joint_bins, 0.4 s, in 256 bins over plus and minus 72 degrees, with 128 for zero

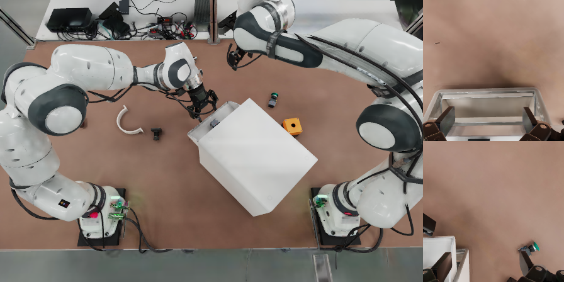R joints 47 20 -10 -86 2 108 -5, 523 -105 326, 4 -1 -100, 68 -74 3, 85. L joints -27 26 -17 -109 -31 127 -64, 371 37 143, -40 -33 -86, 67 -74 -2, 85. Camera -91 17 1029, 36 1 -93, 0 -100 -1

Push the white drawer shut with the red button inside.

128 129 127 129 128 127 129 255 122 129 123 127 124 134 123 255
